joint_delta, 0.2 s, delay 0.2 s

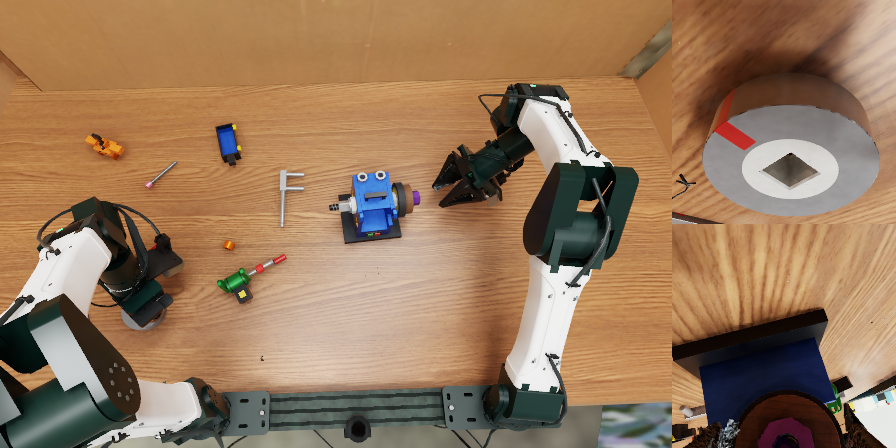R joints -6 142 118 -93 -41 74, 395 -189 90, -26 67 -69, -96 -10 27, 40. L joints 27 96 54 -53 -14 68, 202 405 52, -18 18 -97, -65 -76 -2, 89. Camera 62 39 785, 37 -2 -93, -3 -100 1

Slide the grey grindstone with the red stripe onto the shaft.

R500500500500500500501 L517528474545501513501
